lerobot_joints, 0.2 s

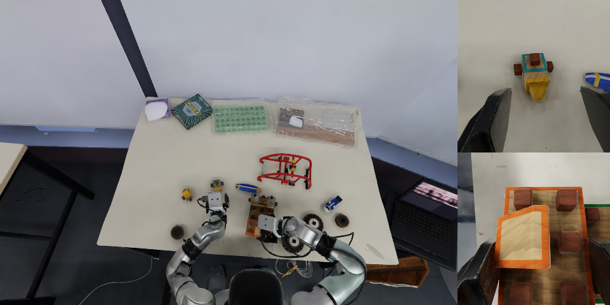R joints -71 -67 68 -20 61 36 30, 252 -46 82, 9 64 -77, 99 -15 -2, 63. L joints -37 36 -29 -13 -74 31 57, 380 120 79, 87 3 -49, 9 -99 9, 57. Camera 71 60 1021, 48 2 -88, 4 -100 0
{"right_j1.pos": -70.8, "right_j2.pos": -67.2, "right_j3.pos": 68.3, "right_j4.pos": -19.9, "right_j5.pos": 60.6, "right_j6.pos": 35.6, "right_j7.pos": 30.4, "right_grip.pos": 78, "left_j1.pos": -36.8, "left_j2.pos": 36.5, "left_j3.pos": -28.7, "left_j4.pos": -13.4, "left_j5.pos": -73.6, "left_j6.pos": 31.1, "left_j7.pos": 57.4, "left_grip.pos": 70}

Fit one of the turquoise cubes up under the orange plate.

{"right_j1.pos": -71.0, "right_j2.pos": -67.6, "right_j3.pos": 67.6, "right_j4.pos": -20.0, "right_j5.pos": 60.7, "right_j6.pos": 35.3, "right_j7.pos": 30.0, "right_grip.pos": 62, "left_j1.pos": -41.7, "left_j2.pos": 27.7, "left_j3.pos": -34.2, "left_j4.pos": -1.9, "left_j5.pos": -65.7, "left_j6.pos": 29.0, "left_j7.pos": 64.0, "left_grip.pos": 71}
